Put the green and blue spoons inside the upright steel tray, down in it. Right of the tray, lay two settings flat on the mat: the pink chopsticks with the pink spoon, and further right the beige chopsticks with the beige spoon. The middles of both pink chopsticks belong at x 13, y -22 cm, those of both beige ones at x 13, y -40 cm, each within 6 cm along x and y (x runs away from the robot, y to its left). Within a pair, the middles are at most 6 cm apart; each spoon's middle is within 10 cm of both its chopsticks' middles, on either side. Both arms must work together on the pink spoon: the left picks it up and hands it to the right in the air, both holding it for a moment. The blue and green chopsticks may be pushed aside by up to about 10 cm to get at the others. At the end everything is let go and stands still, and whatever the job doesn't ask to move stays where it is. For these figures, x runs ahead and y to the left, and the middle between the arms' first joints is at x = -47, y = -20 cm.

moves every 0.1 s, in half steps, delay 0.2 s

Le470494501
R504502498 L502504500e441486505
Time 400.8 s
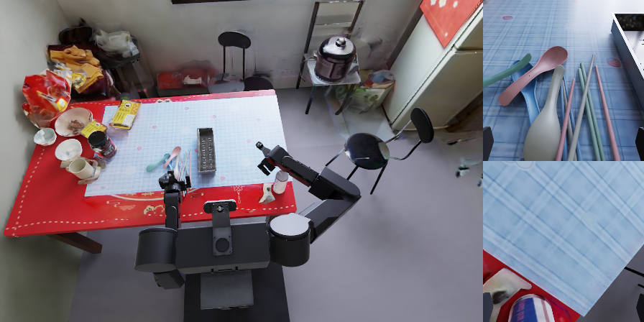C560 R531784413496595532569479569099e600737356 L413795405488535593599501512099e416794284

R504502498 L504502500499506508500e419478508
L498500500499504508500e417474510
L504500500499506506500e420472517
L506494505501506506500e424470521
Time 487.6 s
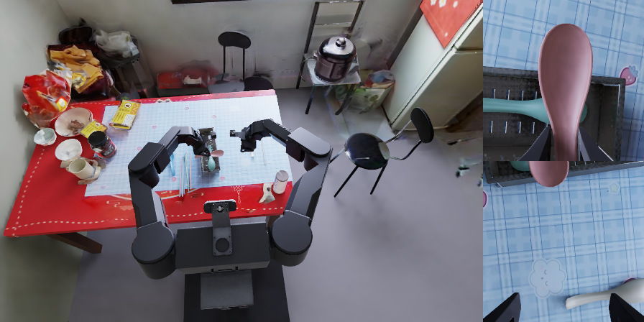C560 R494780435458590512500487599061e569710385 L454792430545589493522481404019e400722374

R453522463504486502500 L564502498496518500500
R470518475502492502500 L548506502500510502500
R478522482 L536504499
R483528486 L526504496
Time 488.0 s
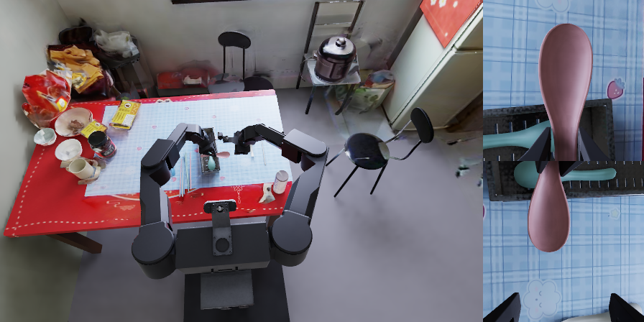C560 R486781432457589516492479597061e566712386 L462792430545588486511479403019e410722377

R483530488 L529502495
R485528491 L528502497
R490528495 L529504495
R492530495 L526502496
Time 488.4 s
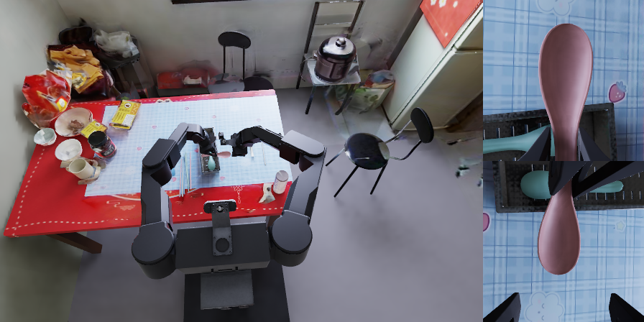C560 R483783430456588515490478597061e565713386 L462792430545588486511479403019e412722378

R493530493 L518500496
R493526493 L506500499
R497522494
R499520492
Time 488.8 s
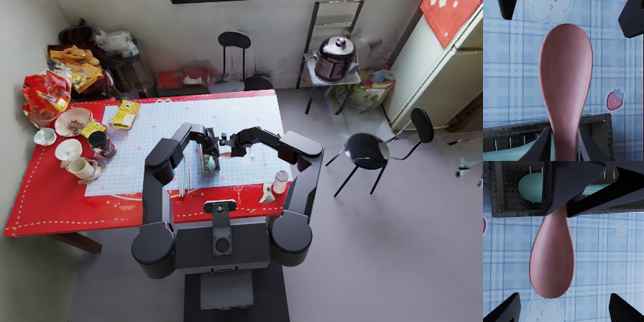C560 R481785431456588515490478597061e563714387 L465793429545588485509479403019e414722378

R501520492
R501520490
R501520490
R499514494
R498506498
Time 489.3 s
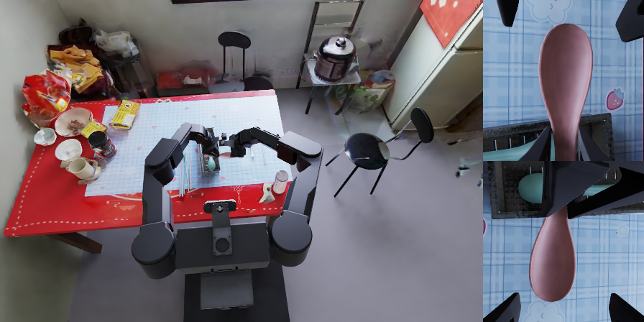C560 R481786431456588515490479597061e563715387 L465793429544588485509479403019e414722378

hold
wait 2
R492514497499500506500
R488526495499498512500
R493524493497498508500
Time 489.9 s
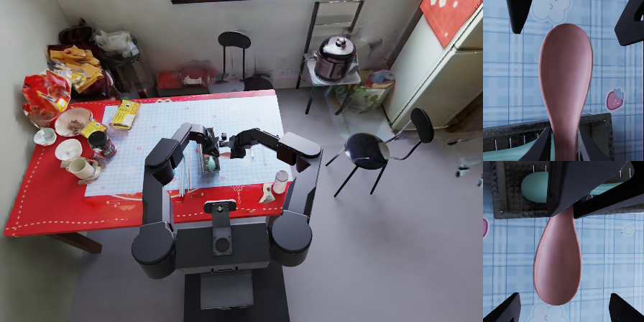C560 R481788430455588515490479597061e562716387 L465793429544588485509479403019e414722378

R494516499
R489508507
R487512505
R494510501
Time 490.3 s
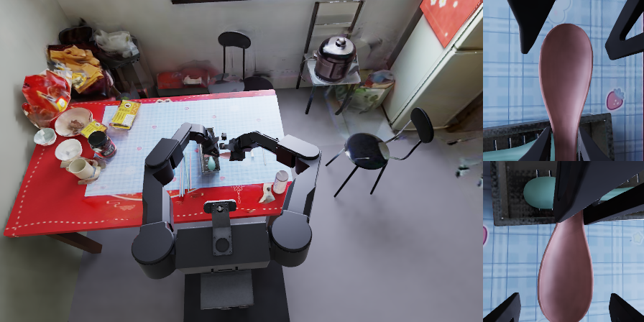C560 R479792430451586513491479597061e562719386 L465793429544588485509479403019e414722378

R498510502
R498510504
R494514501
R494514499
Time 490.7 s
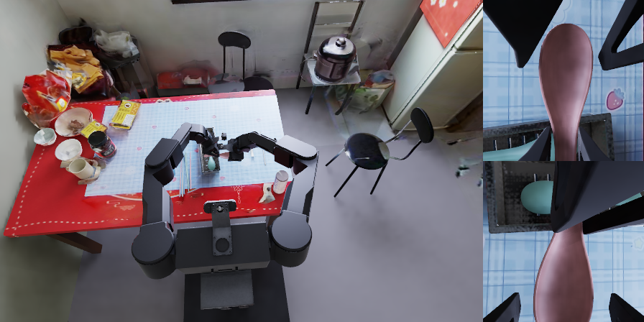C560 R478794430451586513491479597061e560720387 L465793429544588485509479403019e414722378

R498510500
R502504502
R502502502500500500495
R502502502500500500495
